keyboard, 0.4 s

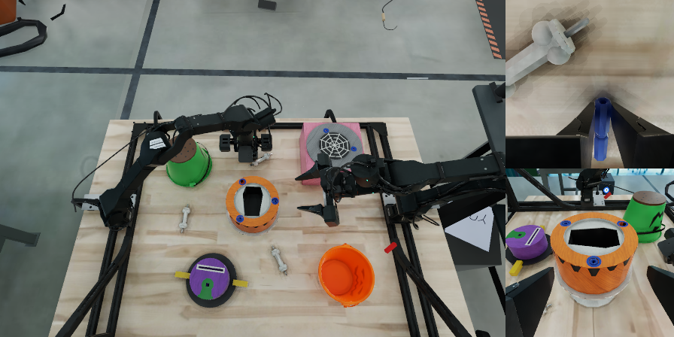R 116 693 261, -90 43 1, 1 0 100, 79. L -41 906 520, 0 99 14, -100 0 0, 13. Camera 919, -2 90 44, 100 2 0

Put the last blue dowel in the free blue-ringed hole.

L> d1 r11 x13
